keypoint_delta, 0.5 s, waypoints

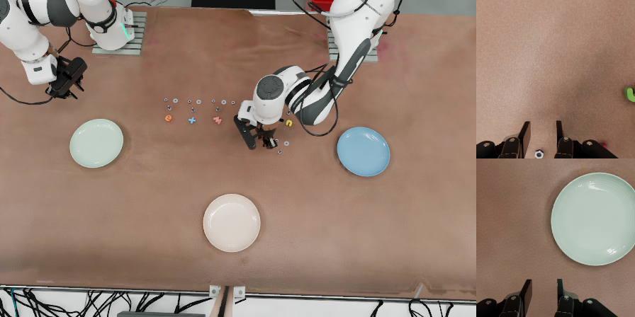R -545 859 520, 1 100 0, -49 0 -87, 32. L 103 984 395, 2 100 -2, -44 3 90, 33. Camera 1033, 1 95 31, 100 -1 0

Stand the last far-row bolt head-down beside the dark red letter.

R500500501498500494502500502 L555493481497498499493501507
